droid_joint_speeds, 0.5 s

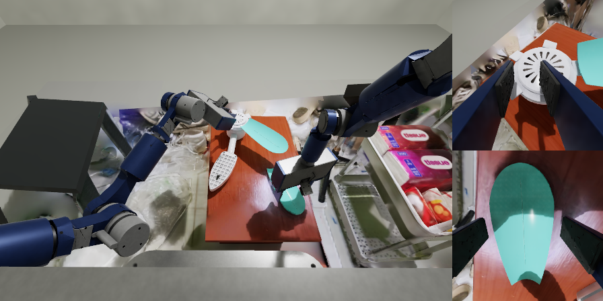R joints 21 106 86 83 20 28 158, 446 -207 36, 1 0 -100, -31 95 0, 86. L joints -125 -122 108 -62 6 56 20, 726 -15 112, 60 -49 -64, -70 -71 -12, 28. Torso joints 54. Base. Camera 120 -2 640, 63 0 -77, 0 -100 1

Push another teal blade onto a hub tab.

[-0.04, 0.09, -0.11, 0.01, 0.28, 0.00, -0.20, 0.00, 0.00, -0.04, 0.01, 0.01, 0.05, 0.03, -0.03, 0.66, 0.000, 0.000, 0.000, 0.000]
